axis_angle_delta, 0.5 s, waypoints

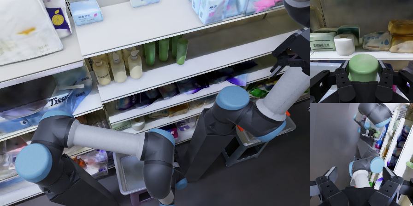R -196 -268 602, 10 -2 -99, 96 27 9, 85. L 112 -155 -439, 95 1 -31, 1 -100 0, 51. Camera -327 66 939, 49 -17 -85, -34 -94 0

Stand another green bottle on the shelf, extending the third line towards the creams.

right position: 0.0 0.0 0.0; rotation: 0.77 0.62 -0.16 0.1
left position: -0.1 -0.4 12.1; rotation: -0.02 0.00 -1.00 33.2; gripper: 1.1
